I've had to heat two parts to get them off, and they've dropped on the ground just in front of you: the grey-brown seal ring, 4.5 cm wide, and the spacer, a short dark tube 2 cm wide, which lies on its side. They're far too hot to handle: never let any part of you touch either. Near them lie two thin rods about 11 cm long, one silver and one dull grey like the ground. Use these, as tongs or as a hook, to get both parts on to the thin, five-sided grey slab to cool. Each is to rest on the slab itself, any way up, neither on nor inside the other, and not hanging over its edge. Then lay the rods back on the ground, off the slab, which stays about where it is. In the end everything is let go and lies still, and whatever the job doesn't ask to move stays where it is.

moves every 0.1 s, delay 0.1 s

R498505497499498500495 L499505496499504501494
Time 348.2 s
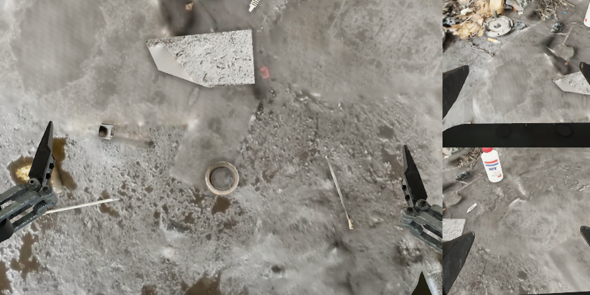C594 R554623246484558580598503517102e581546107 L451621256514556582599500483101e426548106

R496510494498497499495 L499511492498508502494
R493522486495494498480 L495525483495516505480
R488530480493490497483e521499508 L494535475493524506483e443484518
R486538476491488496469e524500511 L489543469491529509469e434481527
R485542474490487496478 L488548466490531510478
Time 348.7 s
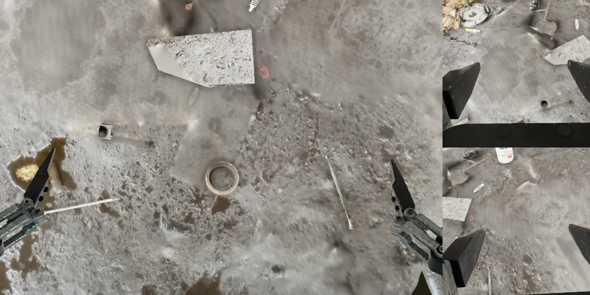C594 R550632240478565573596501528080e586546109 L452631247533563571590503456079e410544111

R484543473490487497467 L489548467490532509467
R485543473491487496478 L489548468490532509478
R486542473491487496469 L489548468491531509468
R486542473490488497479 L490548468491531509478
R488539477492490497478 L491545473492527507478
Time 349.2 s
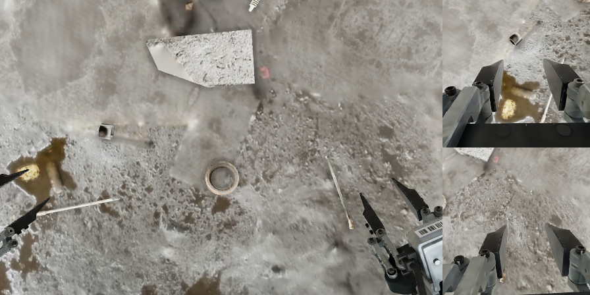C594 R543652228468577555587502549034e594549116 L448655227552579533549503413034e386540131

R490537481493491497488 L492540480493522506488
R493532485495493498493 L494534485495515505492
R496527491497495498500 L496529490497510503500
R498519493498497499500 L498520494498506501500
R498512496 L499513496498503501500
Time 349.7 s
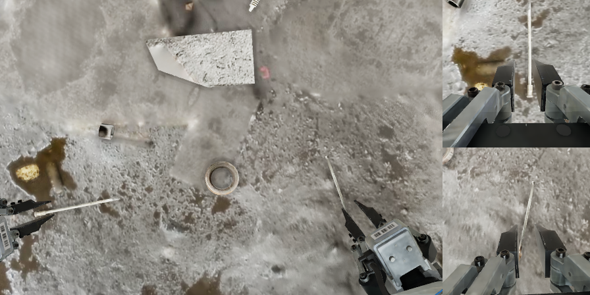C594 R539667221465583544581503559017e596554123 L445672217552585509520498402016e383546145

R498505498 L499506499
R498502499 L501502499
hold
hold
R499503501 L501504500
R499507501 L501508500
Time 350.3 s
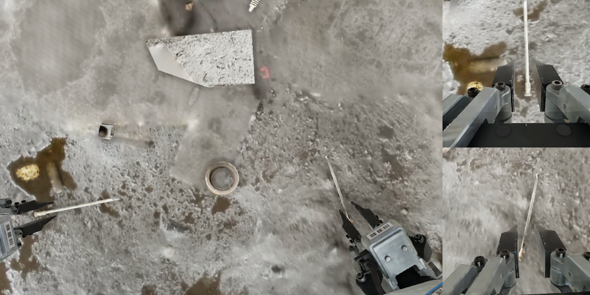C594 R539669220465583543580503559017e595555124 L444675217551586507519497402016e383548146

R499510501 L501511500
R499508500 L500510500
R499505500 L500507500
R500503500 L500505501
R499503500 L500504501
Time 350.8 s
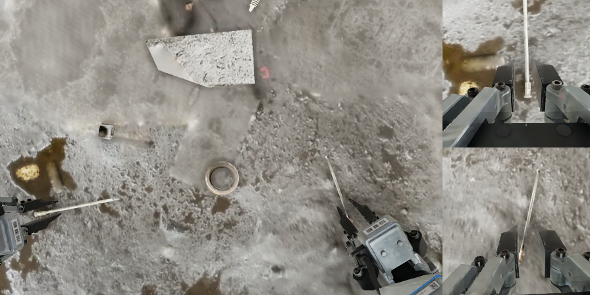C594 R539673220465583543580503559017e594557125 L444679216551586506518496402016e385551147

R499504500 L501504501
R499504500499500500483 L501504500501501499484
R500503499499500500483 L500504500500501500484
R500502499500500500491 L499503499500500500491
R499502499 L498502500
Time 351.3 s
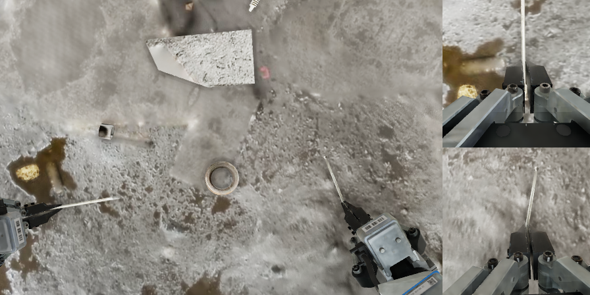C594 R539674221465583543580503559003e594558125 L445680217552585506517497402003e386552148

R500502498 L498503500
R500502498 L498503499
R501502498 L498502499
R501501498 L498501499
R501502497 L498501499
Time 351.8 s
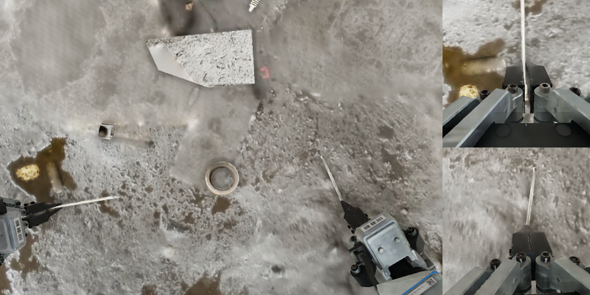C594 R538674221464583543580503559000e594558125 L445680217553585507517497401003e386552148

R501502498 L498501499
R500500500 L500500500
hold
hold
hold
hold
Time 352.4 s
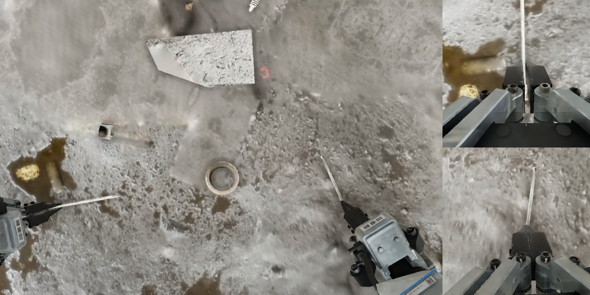C594 R538674221465583543580503559000e593558125 L445680217552585507518497402003e386552148

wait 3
R500499500500503500514 L500500500500500500514
R501498500499507499513 L500501500500500500507
R501499499498511499512 L500502500
R502500499497513499500 L501502497
R501500499498508499500 L501502497
R499498502 L501502498
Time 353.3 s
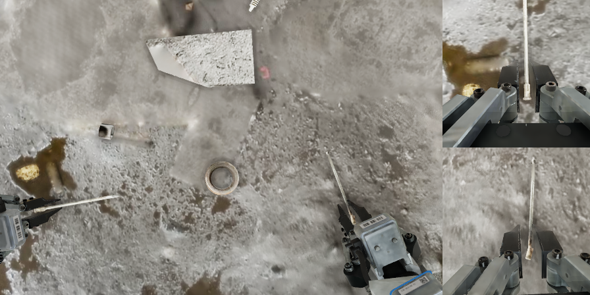C594 R538674220473585545588504547013e587559122 L445680218552585507518497402010e386552148

R500500503 L501501498
R500501502 L501501497
R500501502501500500487 L501500497500501500490
R500501501500500500487 L501500498500501499490
R501500501500500500493
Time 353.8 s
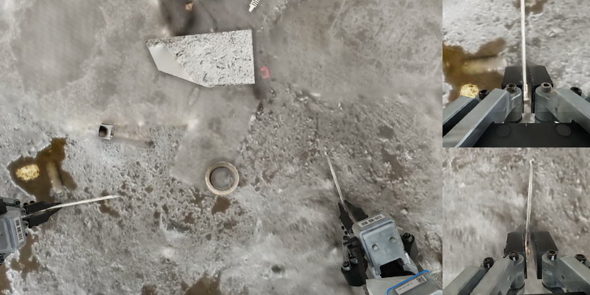C594 R538674221473585545589503546005e586559121 L445680217552585507517497402004e386552148

hold
hold
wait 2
R500501500 L500501500
hold
R500502500 L500502499
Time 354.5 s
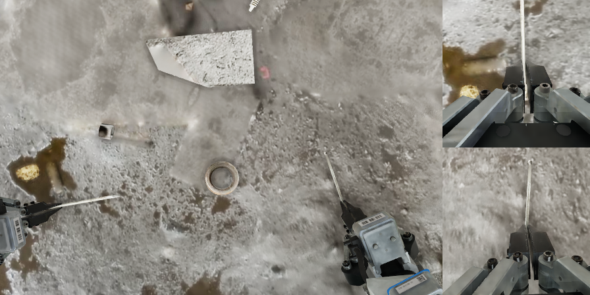C594 R538674221473585546589503546003e586559122 L445680217553585507517497401003e386552148

R500500500 L500500500
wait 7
R498496500500497500498 L502495501
R496492501500494500498 L504490501500501501497
R492481503500486499498 L510481505501504502497
R487472506500481499498 L516474507501507503497
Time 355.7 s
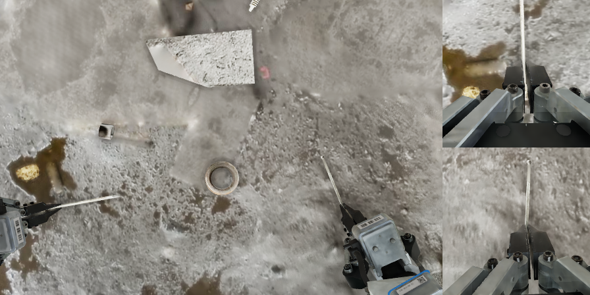C594 R538673219471586542585504552003e589558123 L446678217551586506516497401003e385551148

R485472510501477499498 L528475512501510504497
R482476509501475500498 L537479516501512506497
R483486508500474499498 L548486522501515507497
R483493508500474499498 L552492523501517507497
R484501508500475499498 L551496524502516507497
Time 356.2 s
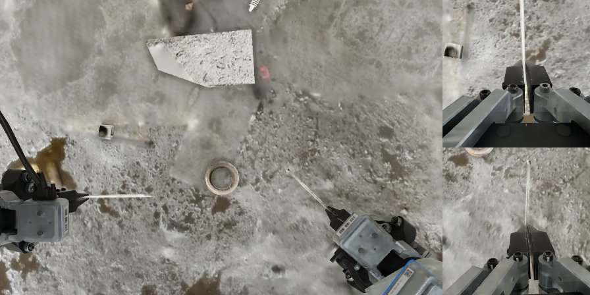C594 R531664221458587525557504582003e605557138 L459670222540591495496497400003e387555157

R486507506500475499498 L545498521502515507497
R486512505500476499498 L537499516501512505497
R488515506500478498498 L527502513500509504497
R492512504500484499498 L514503508500505503497
R494508504500490500498 L509502505
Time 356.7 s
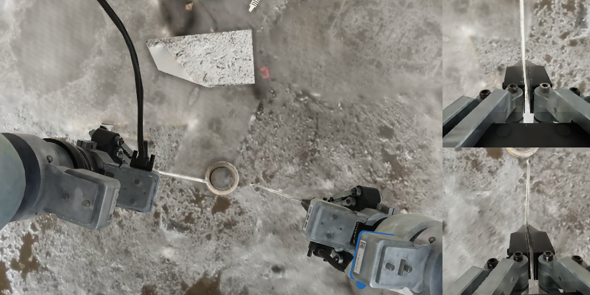C594 R524668223454588506519504598003e611561158 L476670230529595489476496403003e397567172

R497504502500495500498 L502502501
R498500503
R498499501e497502497
R498499501e497502497
R497499501
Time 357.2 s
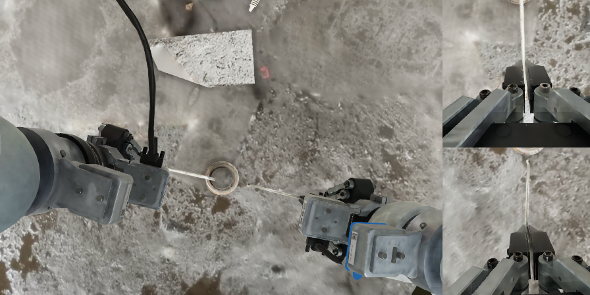C594 R524670224454589503513504599003e610563161 L477671231528595489475496403003e398568174

R497499502
R498499502
hold
hold
hold
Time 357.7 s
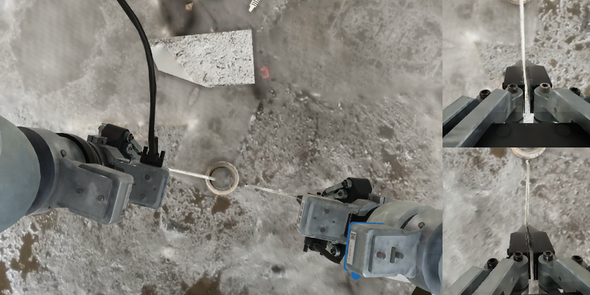C594 R523670224454589503513504599003e609563161 L477671231528595489475496403003e399569174

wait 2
R500503499500501499498 L506497500502501507497
R501505499500502499498 L512494499503501514497
R500508499 L522495497503502509497
R499509499 L517502497502501505497
R497507501 L506507497501500504497
R495505502 L507507497
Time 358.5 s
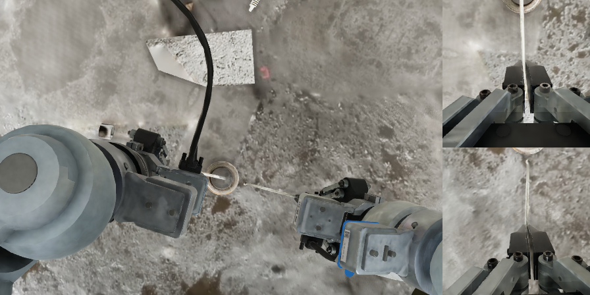C594 R522672224454589503515504599003e608564161 L481671231513599493474496403003e404572178

R493503503 L504505498
R492502502 L504502499499499499497e506504494
R493499501 L503501498e505504492
R493497501e494504496 L504501496499500498497
R494493501e496502494 L504501496499500497497
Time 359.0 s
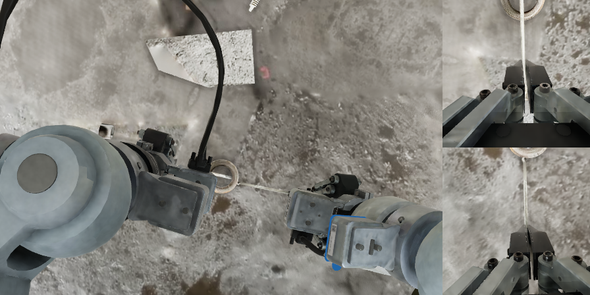C594 R521674225455589503515503599003e606566161 L483673231513599493474496403003e407573177

R494489501 L504502495499500497497
R495487501 L506503494498500495497
R499490502 L507504493497500493497
R502492503 L505508493495500487497
R501493501 L502510497494500481497
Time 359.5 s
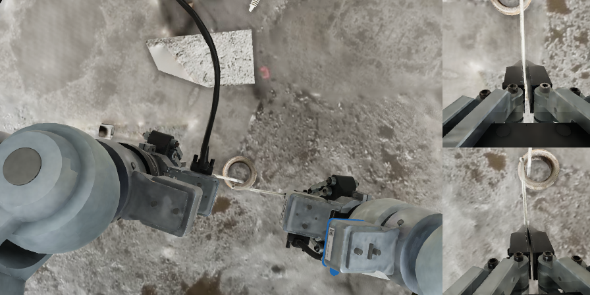C594 R519670225454589504514503599003e606566160 L487673230524597490473497404003e407573175

R511491496 L493511500493499479497
R521489494e512487487 L491510500493498479497
R524489493e513486486 L487502502495498488497
R518488495 L485494502497498496497
R521488496 L488482507500499499497
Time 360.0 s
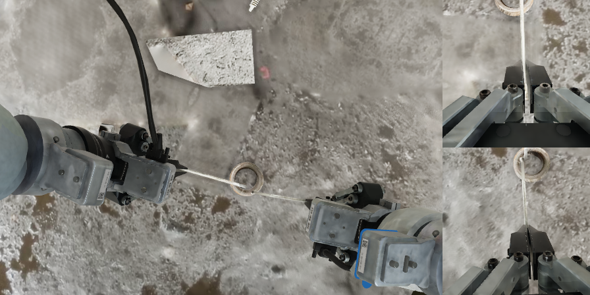C594 R526666223454589504515504599003e610561156 L487675229552583482473497404003e403571173

R525488498500500502499 L486478510501499502497
R525497501500500503499 L488483521501496502497
R523505503501500503499 L492489529500494500497
R522514503500500502499 L488495540500492500497
R522519503500501502499 L485498546500490500497
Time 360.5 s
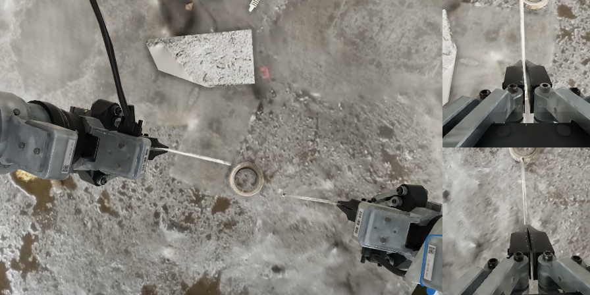C594 R536664223450586504514503599003e616556154 L482667238553584485478497402003e401570175

R517519503 L483499549500489500497
R512519502 L483500549500489500497
R505514501 L485501543500491500497
R503511500 L488502536500492500497
R502507500 L492502523499495500497
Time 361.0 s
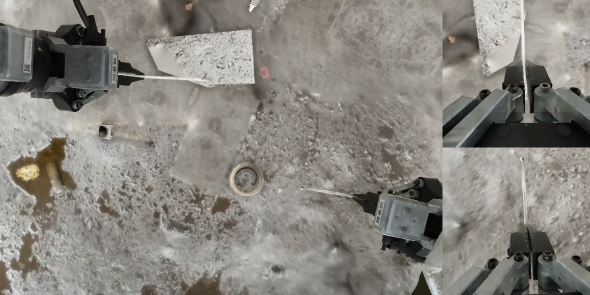C594 R542672224449586504515504599003e615557155 L475667261554584495494497400003e404571184

R500504501 L495502514499497500497
R500502501 L497501506
L499500502
hold
hold
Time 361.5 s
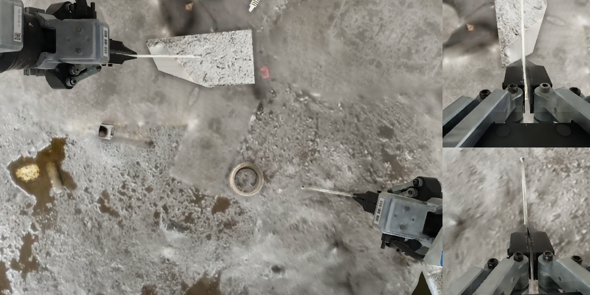C594 R542673224449586504515504599003e614557156 L473668266554584496498496400003e406572187

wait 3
R498495501500498500498 L502500494500499502497
R497489503500497499498 L504500487500499503497
R492480508500493496498 L509500470500499506497
R488474511500490494498 L512501457500498509497
R481480515501488494498 L520500445500498509497
R481491515501487494498 L522499442500498509497
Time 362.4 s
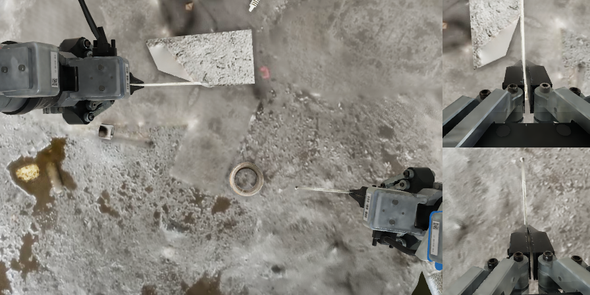C594 R539666227455589499504504600003e615558161 L476669255545589498503496400003e404572178

R483504512500490495498 L521499442500499510497
R488511510500493496498 L521499444500499510497
R495513503499495497498 L518500453500499508497
R497509502499497498498 L517501460499499506497
R499504501 L510501476500499504497e515505477
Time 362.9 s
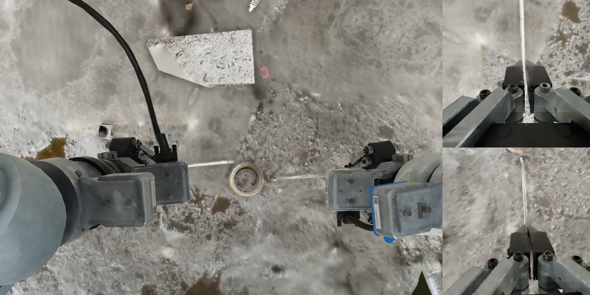C594 R532669232462592493490503599003e611563171 L484670230529596499508496400003e404571163

L507501485e517506478
L503501493
L500500498
hold
hold
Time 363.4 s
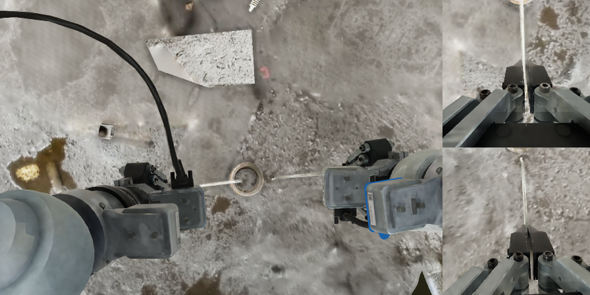C594 R532669232462592492489504599003e610564172 L486671224527596499509496400003e410573157

hold
R500503499 L505497500499500507497
R500506500 L510495500499500513497
R498508500 L519496502500501509497e541518498
R497508501 L517503499499500505497
R496507500 L506509498499500503497
R495505500 L505509499e522505490
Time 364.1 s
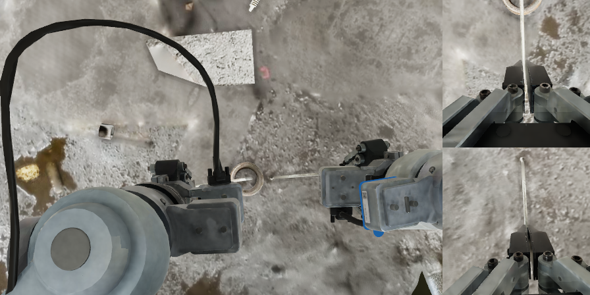C594 R531672232463592492489504599003e609565172 L490670225512599498509497400003e421579158

R493503500 L504506500e523504486
R491502499 L506503496
R493500499 L502502498499499499497
R494498499 L501502499e510501491
R495494499 L502502498500500498497e512500488
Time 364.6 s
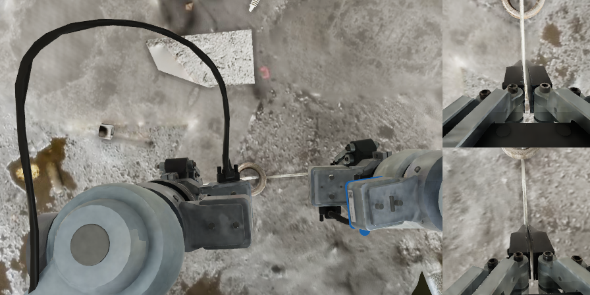C594 R529673232463593492489504599003e607566172 L492672226512599498509497400003e428580155

R496490500 L503503496500500497497
R496489500 L505504497500500495497
R499491500 L506505498500500494497
R501493500 L504508499500500486497
R500492500 L505510498501500479497
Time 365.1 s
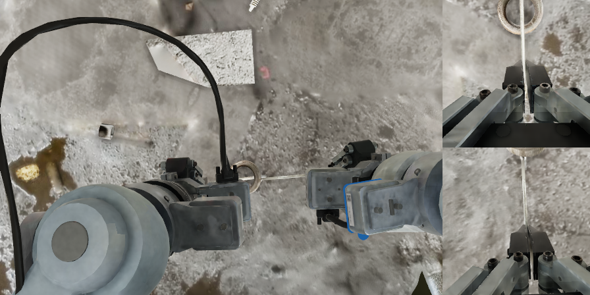C594 R528670232463592492489504599003e608565172 L496673226523597499508497400003e430579151

R510490501 L494512498501499479497
R521489501 L493510497501499478497
R525489502 L488501498500499487497e478492497
R519488502 L483494497499499496497e478492499
R517489497500500502499 L488483502500500500497
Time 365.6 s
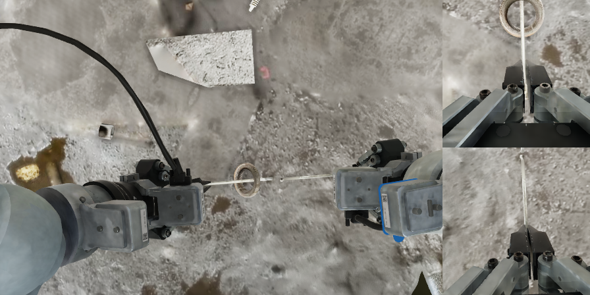C594 R535665232463592492489504599003e613561171 L496674225553585501508496400003e424576146

R519490493 L487479505500500502497
R515502488500500503499 L486484515
R506510486500500505499 L487490524
R504519485499500504499 L483495536
R506522490 L479498541
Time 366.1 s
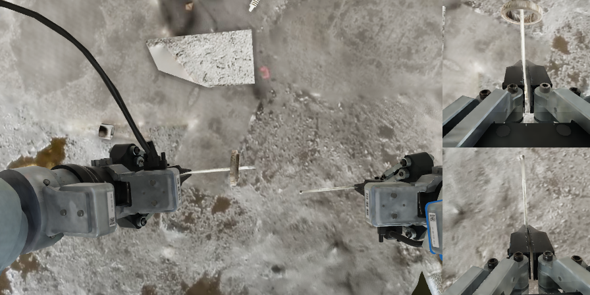C594 R541666228457590492489503599003e617557167 L490667232552585500507496400003e419575150

R503519494 L477500545
R501515495 L477501545
R500509498 L477501544e490501539
R500505499 L477502543e489499540
R499502501 L480503536
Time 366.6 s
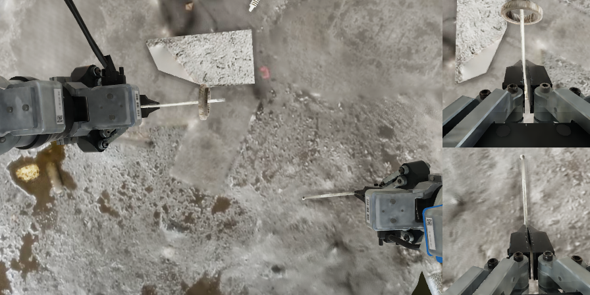C594 R542673225457590491489504599003e615559166 L479666253552585501508496400003e416578166

L484503530
L489503518
L493502511
L497502503e494497506
L499501502e494497504
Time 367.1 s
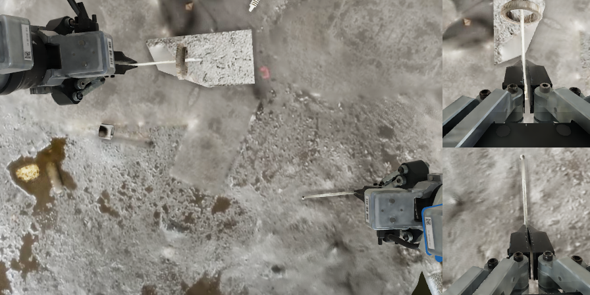C594 R542673226457590491489504599003e615559166 L474667264552585501508496400003e415577177

L498501500
hold
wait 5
L499502500500500505497
L498504500500500511497
L505498501500501515497
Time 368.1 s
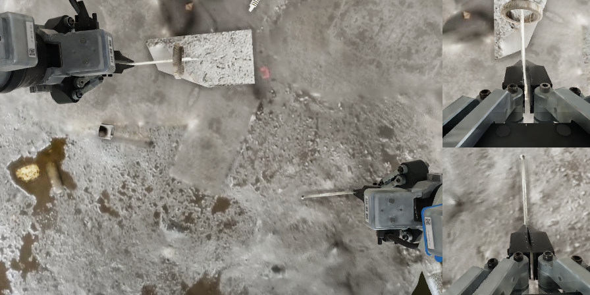C594 R542673226457590492489504599003e615559166 L472669264547588500509496400003e414577179

L512493502499501517497
L520489502499502516497e505500522
L522489502500502514497e507499524
L521497502500502510497
L522505501500501505497
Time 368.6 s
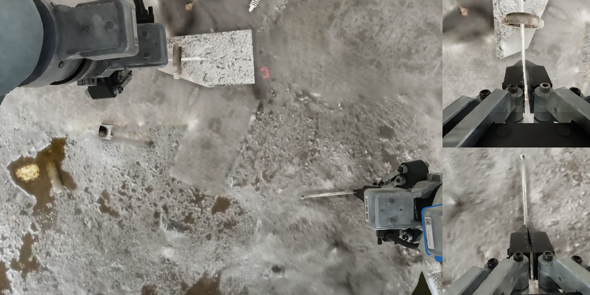C594 R542673226457590492489504599003e615559166 L476667265520598498509496400003e416577186

L514512500499500503497
L507514500499500503497
L502508500
L500502499500500503497
L487496497500501499497
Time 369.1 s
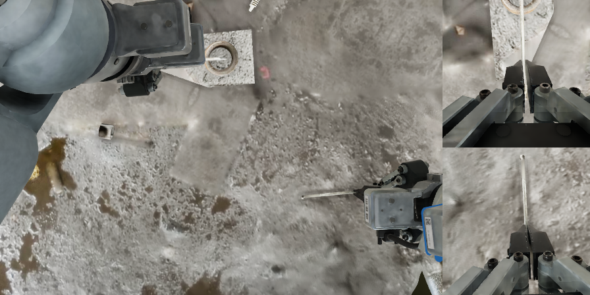C594 R542673226457590492489504599003e615559166 L481671265515599498509496400003e420578190

L477491494500503493497
L459494489500505491497
L456498486500506490497
L452502482499507490497
L449503481499508489497
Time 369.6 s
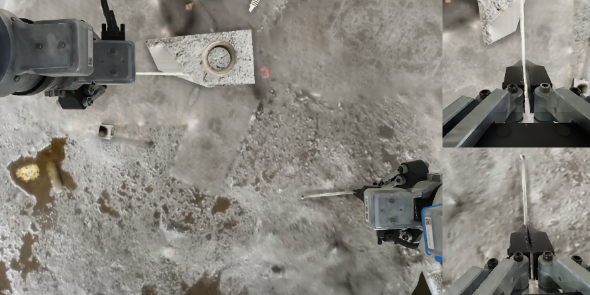C594 R542673226457590492489504599003e615559166 L467668260529596496499496400003e408574183

L446504480499508489497e462477487
L445504479499508490497e464476492
L449507481498507491497
L456509482498506491497
L466513487499504494497
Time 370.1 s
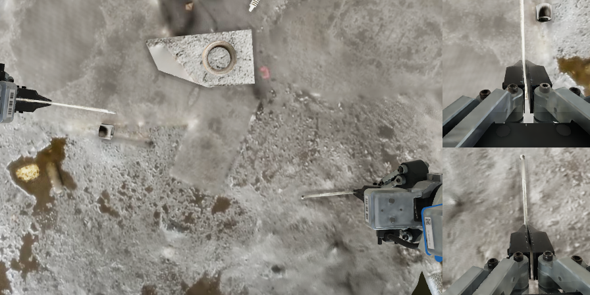C594 R542673226457590492489504599003e615559166 L443669250546588489483497402003e394564177

L473516492499503497497
L487513495499502497497e497496509
L493509496e496496508
L495505497
L498502499
